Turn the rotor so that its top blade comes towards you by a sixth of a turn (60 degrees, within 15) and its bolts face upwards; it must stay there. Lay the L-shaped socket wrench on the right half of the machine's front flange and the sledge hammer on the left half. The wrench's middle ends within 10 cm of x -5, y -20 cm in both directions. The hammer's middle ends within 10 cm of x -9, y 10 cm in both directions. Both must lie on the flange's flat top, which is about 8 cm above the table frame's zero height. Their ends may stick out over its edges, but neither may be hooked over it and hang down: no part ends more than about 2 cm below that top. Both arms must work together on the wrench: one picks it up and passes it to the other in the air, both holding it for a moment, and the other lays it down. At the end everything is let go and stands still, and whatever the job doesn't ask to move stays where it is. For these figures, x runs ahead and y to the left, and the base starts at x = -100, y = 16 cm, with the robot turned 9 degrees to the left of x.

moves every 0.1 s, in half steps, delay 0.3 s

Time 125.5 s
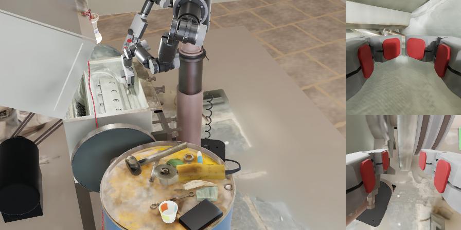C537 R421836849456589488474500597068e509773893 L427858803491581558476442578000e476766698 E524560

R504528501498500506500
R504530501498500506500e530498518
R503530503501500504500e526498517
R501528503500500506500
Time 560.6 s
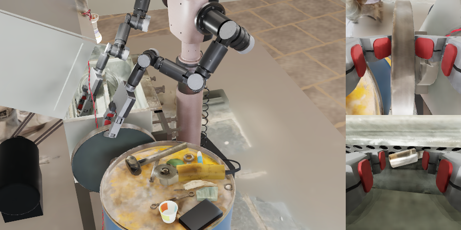C537 R364870741457588478470510595080e435763816 L418821637453588488475500597012e521753643 E490560

hold
hold
R500500500500500500471
R500500500500500500471
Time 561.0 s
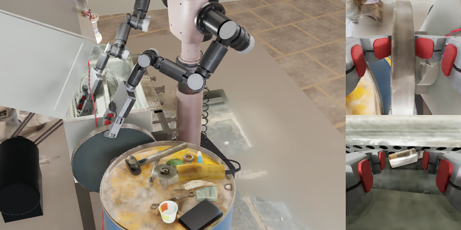C537 R364870741457588478471510595080e435763816 L418821637453588488475500597012e521753643 E490560

hold
R501502498500500500506
hold
R501502498
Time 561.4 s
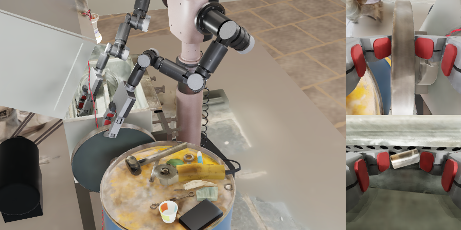C537 R364870741457588478471510595047e435763816 L418821637453588488475500597012e521753643 E490560

R498502499500500500506
hold
hold
hold
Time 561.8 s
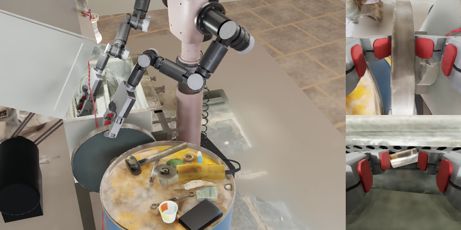C537 R364870741457588478471510595051e435763816 L418821637453588488475500597012e521753643 E490560

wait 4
R501502498500500500496
hold
R500502500500500500511
hold
hold
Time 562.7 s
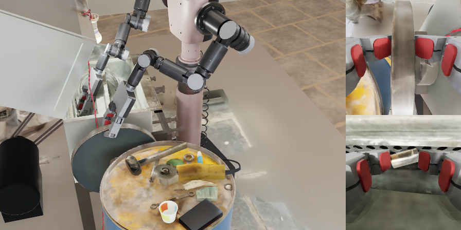C537 R364870741457588478471510595045e435763816 L418821637453588488475500597012e521753643 E490560

R501500498500500500505
hold
R500502500500500500505
R500502500500500500505
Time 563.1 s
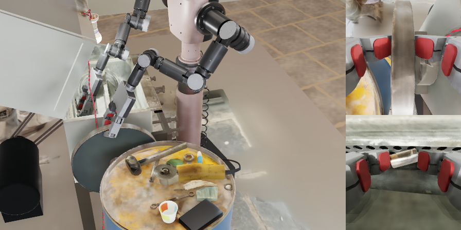C537 R364870741457588478471510595045e435763817 L418821637453588488475500597012e521753643 E490560

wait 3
R499498497496500499500
R501498498492500497500
R499498502491500497500
R499498502489500496500
R499498502490500499500
R499498502490500499500
R499498502489500496500
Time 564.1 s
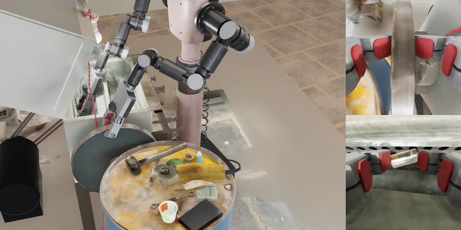C537 R364869741459587473471516594044e434767821 L418821637453588488475500597012e521753643 E490560

R499498504491500497500
hold
hold
hold
